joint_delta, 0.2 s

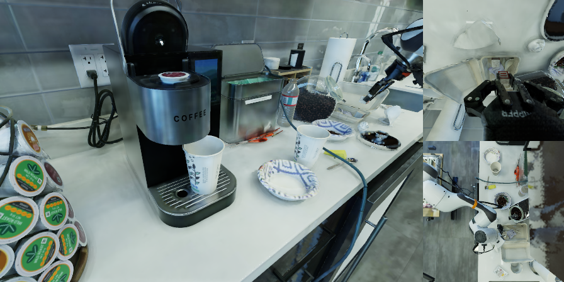R joints -38 38 4 -81 19 138 -51, 685 -434 110, 43 2 -90, -4 100 0, 30. Camera 338 618 373, 72 -48 -49, -55 -84 2

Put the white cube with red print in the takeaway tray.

R523594481646469443551471
